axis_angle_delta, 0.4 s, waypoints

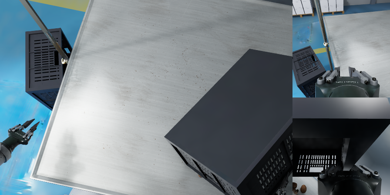R 326 -694 286, 92 -19 35, -39 -62 68, 16. L 337 320 175, 78 -22 -59, -28 -96 -2, 24. Camera 200 -196 1350, 28 6 -96, 20 -98 0

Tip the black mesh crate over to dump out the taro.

right position: 1.0 2.0 1.9; rotation: -0.96 0.28 0.04 4.0; gripper: 0.0
left position: 0.0 0.0 0.0; rotation: 0.22 0.82 0.52 0.3; gripper: 2.5
